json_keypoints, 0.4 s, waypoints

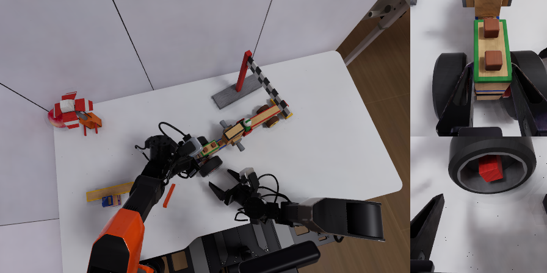R 238 18 51, 76 52 -40, 28 -81 -51, 93. L 327 54 104, 23 -77 -60, -95 -31 4, 31. Camera 177 86 823, 27 -7 -96, -26 -97 0
{"right": {"points": [146.9, -44.1, 99.2, 222.1, 63.4, 80.3, 253.7, -27.7, 22.5]}, "left": {"points": [300.1, 146.3, 175.3, 303.1, 45.8, 104.9, 351.8, 62.0, 102.7]}}

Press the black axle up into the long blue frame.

{"right": {"points": [146.9, -43.8, 99.8, 222.0, 64.0, 81.4, 254.0, -27.4, 23.2]}, "left": {"points": [299.9, 147.3, 167.6, 316.4, 53.0, 94.7, 335.3, 59.4, 93.4]}}
